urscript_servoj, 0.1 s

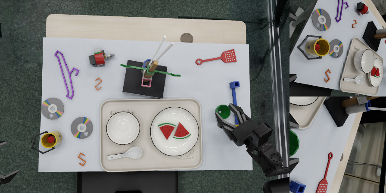R joints 36 -41 2 -93 -23 -9 22, 293 -328 84, 71 45 -54, 54 -84 1, 52. L joints 22 93 -55 -94 31 -39 -9, 152 363 126, 29 -65 -71, -91 -41 0, 86. Camera 298 16 867, 6 -8 -100, 1 -100 8
servoj([0.6200, -0.7118, 0.0305, -1.6254, -0.4067, -0.1642, 0.3783]) # right
rq_move(131) # right
servoj([0.3884, 1.6230, -0.9564, -1.6398, 0.5480, -0.6872, -0.1519]) # left
rq_move(48) # left

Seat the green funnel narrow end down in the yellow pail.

servoj([0.6279, -0.7133, 0.0285, -1.6301, -0.4103, -0.1603, 0.3793]) # right
rq_move(228) # right
rq_move(47) # left
